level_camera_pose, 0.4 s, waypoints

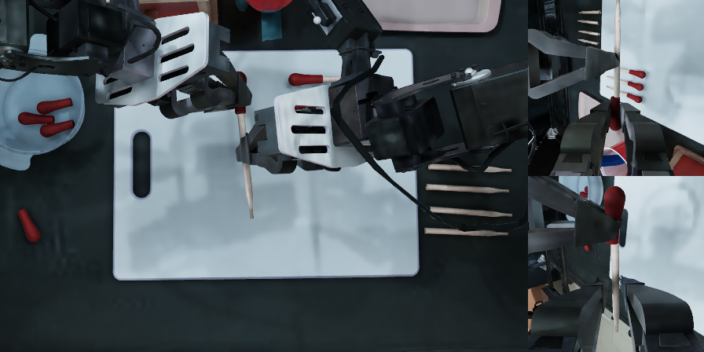R -1 555 59, -70 71 -7, 71 71 7, 5. L -17 555 111, 71 71 -2, -71 70 -7, 7. Camera 714, 2 100 7, 100 -2 0
R500639265430571493571571507005 L496639278571571498429570493007

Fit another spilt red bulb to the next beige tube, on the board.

R499639271430572497572570504000 L495639275571571498429570493000
